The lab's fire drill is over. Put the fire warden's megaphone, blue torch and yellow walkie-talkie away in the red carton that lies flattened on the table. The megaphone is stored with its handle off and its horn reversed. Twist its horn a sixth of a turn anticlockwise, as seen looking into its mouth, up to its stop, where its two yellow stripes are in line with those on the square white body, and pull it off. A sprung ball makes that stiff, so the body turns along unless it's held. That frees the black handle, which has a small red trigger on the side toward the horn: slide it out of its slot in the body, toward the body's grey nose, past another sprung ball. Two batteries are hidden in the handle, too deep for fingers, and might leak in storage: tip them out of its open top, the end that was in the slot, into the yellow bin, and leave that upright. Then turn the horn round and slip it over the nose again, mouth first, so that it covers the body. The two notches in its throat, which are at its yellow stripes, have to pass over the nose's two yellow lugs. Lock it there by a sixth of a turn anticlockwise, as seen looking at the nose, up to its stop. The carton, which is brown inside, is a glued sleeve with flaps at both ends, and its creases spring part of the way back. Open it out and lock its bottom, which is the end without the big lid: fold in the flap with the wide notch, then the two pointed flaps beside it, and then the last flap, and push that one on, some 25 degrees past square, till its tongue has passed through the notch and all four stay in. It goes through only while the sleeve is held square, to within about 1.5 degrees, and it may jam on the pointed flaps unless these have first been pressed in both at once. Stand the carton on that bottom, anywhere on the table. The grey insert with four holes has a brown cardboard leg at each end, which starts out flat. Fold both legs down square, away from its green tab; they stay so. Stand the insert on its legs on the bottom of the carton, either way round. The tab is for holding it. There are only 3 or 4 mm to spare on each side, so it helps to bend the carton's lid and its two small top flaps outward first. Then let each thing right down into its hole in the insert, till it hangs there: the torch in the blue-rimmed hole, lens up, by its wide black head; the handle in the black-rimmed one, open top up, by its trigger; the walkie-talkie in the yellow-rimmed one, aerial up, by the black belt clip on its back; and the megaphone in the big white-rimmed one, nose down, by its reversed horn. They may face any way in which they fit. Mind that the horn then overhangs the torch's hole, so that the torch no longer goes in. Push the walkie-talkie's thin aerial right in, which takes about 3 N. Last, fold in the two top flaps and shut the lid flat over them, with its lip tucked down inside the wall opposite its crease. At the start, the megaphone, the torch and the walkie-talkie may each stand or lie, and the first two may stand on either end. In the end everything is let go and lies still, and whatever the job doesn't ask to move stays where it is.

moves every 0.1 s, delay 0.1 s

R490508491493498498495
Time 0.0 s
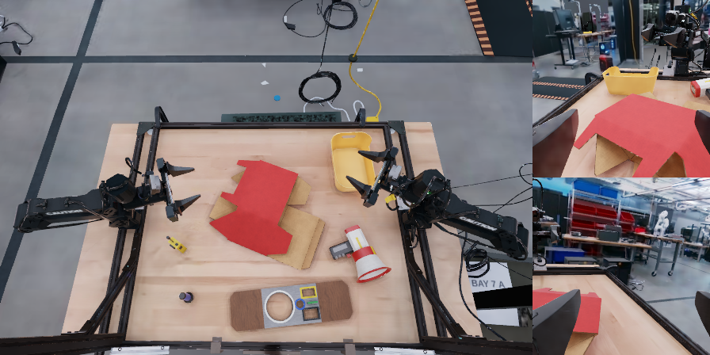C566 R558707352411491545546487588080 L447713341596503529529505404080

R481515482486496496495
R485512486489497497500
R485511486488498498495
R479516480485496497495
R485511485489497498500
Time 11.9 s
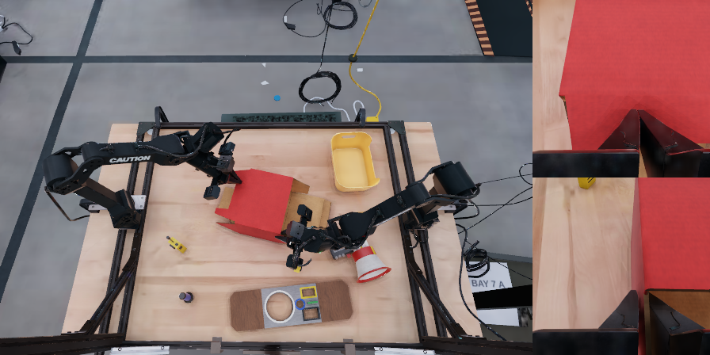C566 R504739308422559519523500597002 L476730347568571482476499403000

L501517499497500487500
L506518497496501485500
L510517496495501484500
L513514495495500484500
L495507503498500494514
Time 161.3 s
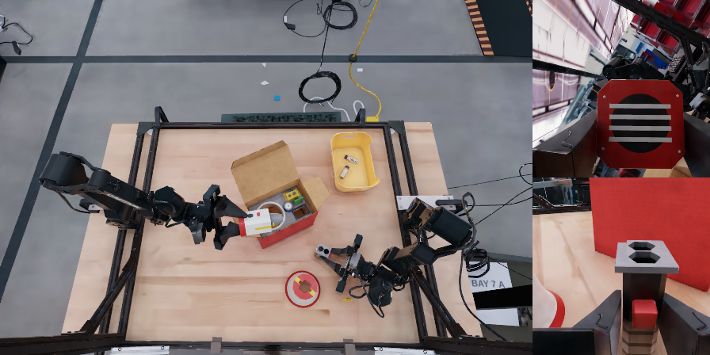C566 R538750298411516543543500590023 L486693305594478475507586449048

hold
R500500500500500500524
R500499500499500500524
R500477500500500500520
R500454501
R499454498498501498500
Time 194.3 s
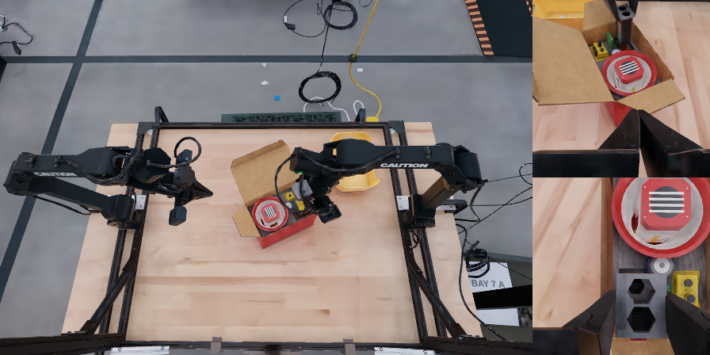C566 R522717325466593484457500590031 L462692324576564501501499400000

R500504501
R500503500
hold
hold
hold
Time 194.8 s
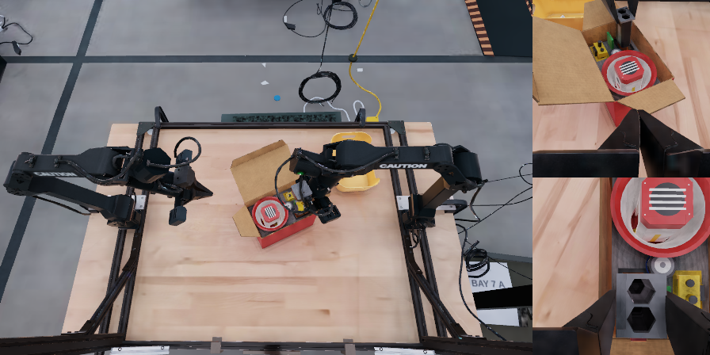C566 R522718326466593484457500590031 L462692324576564501501499400000

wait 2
R500502500
R500505500500499501490
R501509500
R500511500
R500514500
R499516501
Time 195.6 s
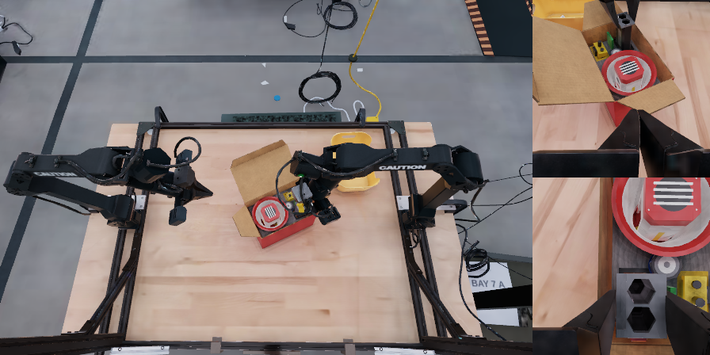C566 R522722325465592484457499590031 L462692324576564501501499400000

R499515500
R499511500
R500507500
R500505500
R500506501
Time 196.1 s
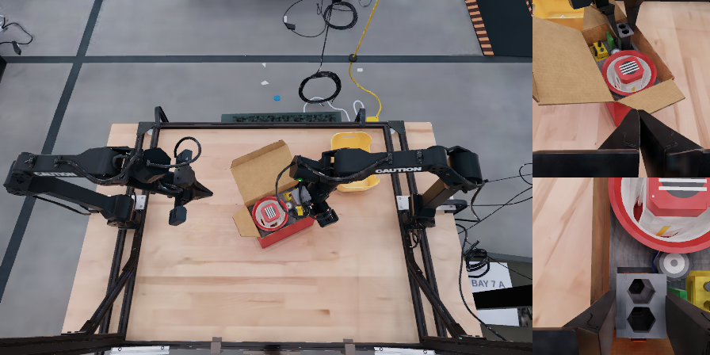C566 R522727325465592484457499590031 L462692324576564501501499400000

R500506501
R500506500
R500505500
R499505500
R500505501
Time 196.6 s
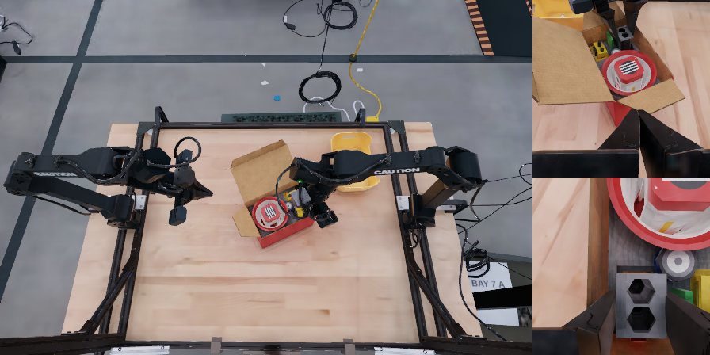C566 R522730326465592484457499590031 L462692324576565501501499400000

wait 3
R501502500
hold
R501501500500500500514
R501501500500500500511
R500501500500500500509
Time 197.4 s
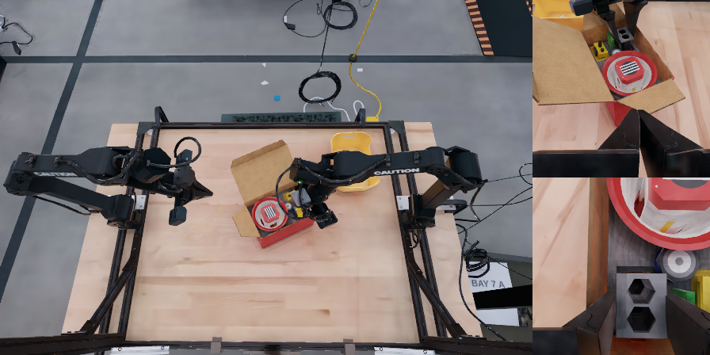C566 R522730325464592484457499590033 L462692324576565501501499400000

R500501500500500500506
R500500500500500500506
R500500500500500500506
R500500500500500500506
R500500500500500500506
R500500500500500500506
R500500500500500500506
R500500500500500500506
R500500500500500500506
R501485500500500500505
R502470500500500500505
R501461500
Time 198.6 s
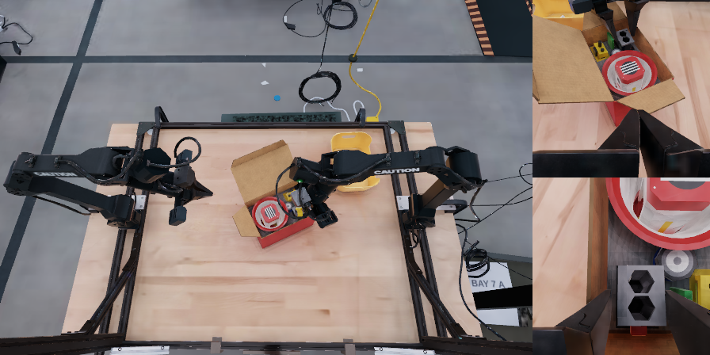C566 R522728325465592484457500590038 L462692324576565501501499400000

R499474500
R503477503498500504500
R508473506497500507500
R514472511495500512488 L506512493500493499500
R519478514494500515488 L511523485500487496500
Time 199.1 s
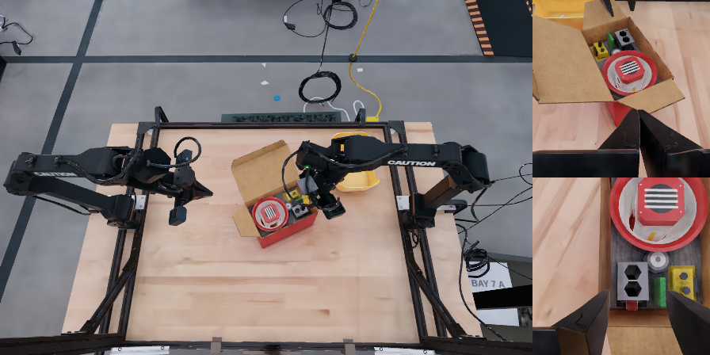C566 R524714328460590481457500590038 L462693323577564501502500400000

R515488511495500511492 L509521487500489497500
R514492511495499512489 L509521488500488497500
R517495513494499514490 L512524485500486497500
R514497511495500512494 L509522488501488498500
R514500510495499512490 L509520489501488497500
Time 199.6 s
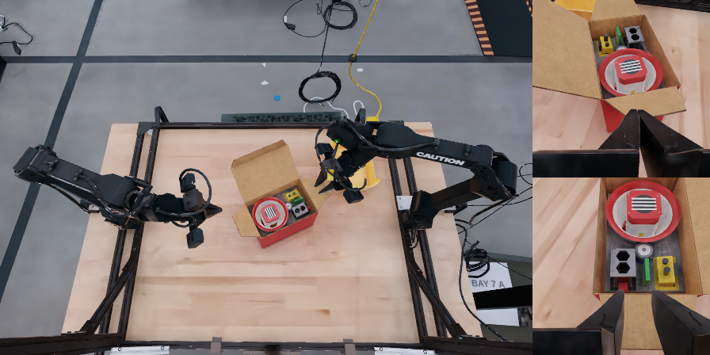C566 R533710334442577473457500590019 L467703316578559519524500403000

R517503513494499514491 L511525484500487496500
R514503511495499511495 L509521487500489497500
R513508511496499512500 L506520490500491498500
R516515513495500514500 L506523490501491497500
R514524511495500512491 L503526493501494496500
